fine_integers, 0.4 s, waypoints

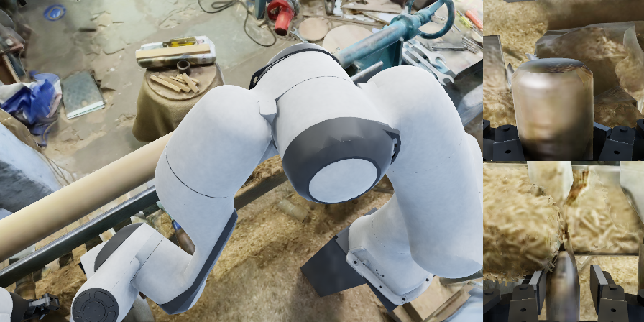R 276 246 21, 35 -3 -94, 1 -100 4, 35. L 277 440 94, 0 0 -100, 11 99 0, 0. Camera 30 78 865, 37 -23 -90, -54 -84 -1
27622,24613,2078,30549,291,5543,3484,27721,44003,9448,1764,31364,19,42

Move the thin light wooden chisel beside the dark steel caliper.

28048,25068,1783,30825,182,5970,3481,27714,44016,9446,1769,31369,29,0
